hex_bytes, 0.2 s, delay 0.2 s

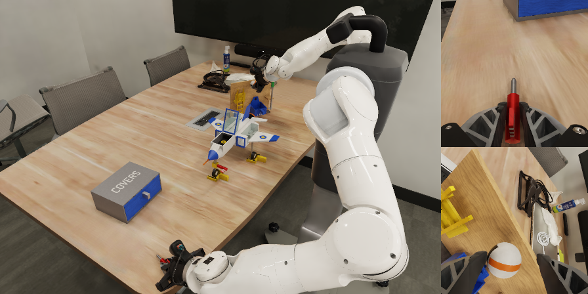R 176 537 1368, -32 54 78, 27 -73 62, 52. L -150 729 487, -58 58 57, 70 0 71, 11. Camera 744, 0 56 83, 100 0 0

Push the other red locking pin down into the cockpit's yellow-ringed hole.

76382F7A87EF83695E9AE88D83E7E47938409BFFFF
